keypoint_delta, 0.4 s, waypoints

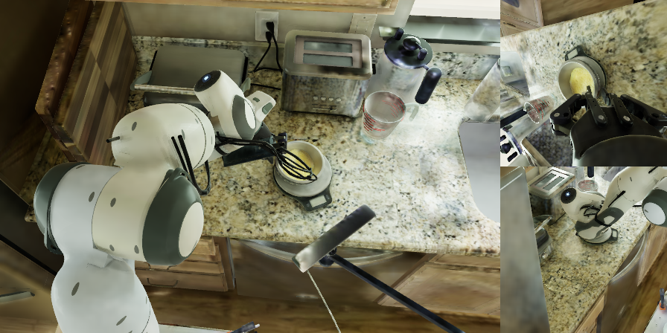R 64 945 590, 48 88 -5, -87 48 7, 29. Camera 1040, -1 86 51, 100 1 0

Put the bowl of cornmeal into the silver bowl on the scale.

R486466502496502499504497499
